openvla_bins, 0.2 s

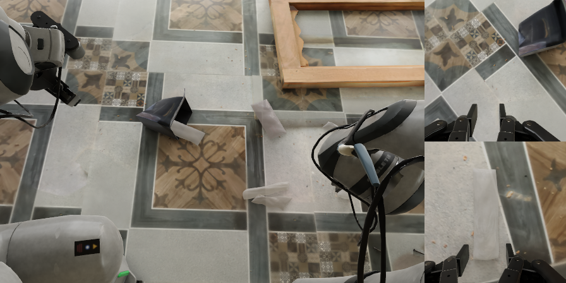R 360 130 881, -3 41 91, 96 27 -9, 54. L -325 -102 761, 10 26 96, 76 60 -24, 33. Camera 862, 3 -41 -91

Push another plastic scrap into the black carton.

128 130 132 127 129 129 155 128 128 128 128 128 128 91
